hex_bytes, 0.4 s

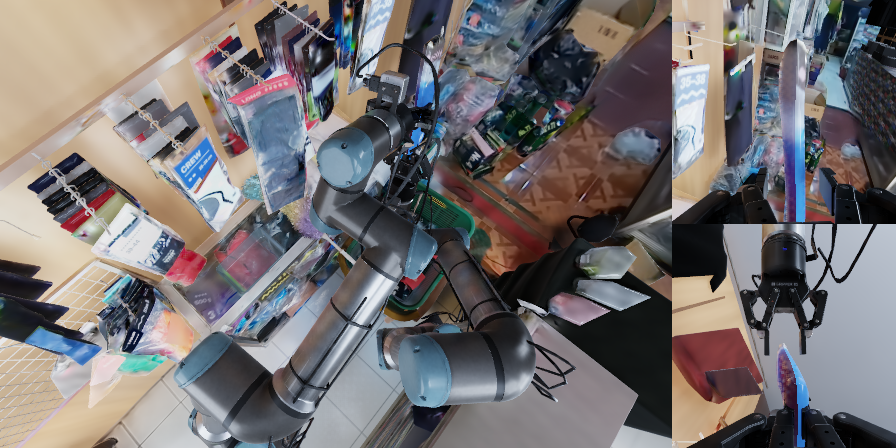R 186 681 464, 6 -93 35, 86 -13 -49, 8. L 163 564 471, 51 49 71, 86 -18 -49, 51. Camera 1252, 0 94 35, 100 0 0

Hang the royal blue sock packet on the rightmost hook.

800800800800800800FFE7FD8008058008008006DB
